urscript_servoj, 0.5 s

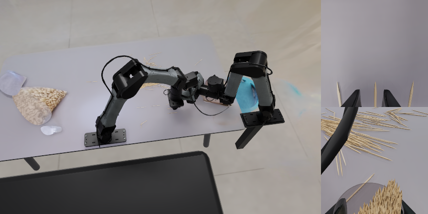R joints 60 120 27 79 8 2, 237 -40 37, 60 76 -26, 78 -62 0, 37. L joints -70 120 84 -55 1 19, 126 37 14, -1 0 -100, -100 -1 1, 19. Camera -468 199 1037, 50 -7 -86, -14 -99 0
servoj([1.0405, 2.1011, 0.4678, 1.3702, 0.1371, 0.0304]) # right
rq_move(158) # right
servoj([-1.2276, 2.0857, 1.4716, -0.9569, 0.0138, 0.3292]) # left
rq_move(205) # left

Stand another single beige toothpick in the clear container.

rq_move(181) # right
servoj([-1.2319, 2.0921, 1.4511, -0.9554, 0.0066, 0.3245]) # left
rq_move(217) # left
